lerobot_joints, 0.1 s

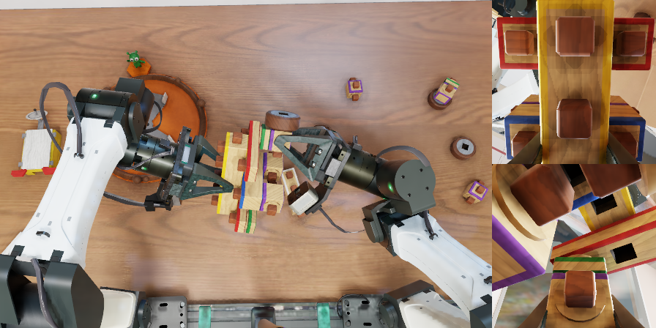R joints 20 73 24 69 -50 -111, 257 -23 315, 32 92 22, -62 3 79, 31. L joints -10 89 73 -89 70 -100, 209 63 272, -21 -92 -34, 91 -6 -41, 31. Camera 23 33 887, 32 0 -95, -1 -100 0
{"right_j1.pos": 20.3, "right_j2.pos": 73.4, "right_j3.pos": 23.8, "right_j4.pos": 69.3, "right_j5.pos": -49.9, "right_j6.pos": -110.8, "right_grip.pos": 34, "left_j1.pos": -9.7, "left_j2.pos": 89.5, "left_j3.pos": 73.1, "left_j4.pos": -88.7, "left_j5.pos": 70.3, "left_j6.pos": -100.1, "left_grip.pos": 34}

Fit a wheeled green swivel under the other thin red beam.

{"right_j1.pos": 20.3, "right_j2.pos": 73.4, "right_j3.pos": 23.8, "right_j4.pos": 69.3, "right_j5.pos": -49.9, "right_j6.pos": -110.8, "right_grip.pos": 55, "left_j1.pos": -9.7, "left_j2.pos": 89.5, "left_j3.pos": 73.1, "left_j4.pos": -88.7, "left_j5.pos": 70.2, "left_j6.pos": -100.1, "left_grip.pos": 0}
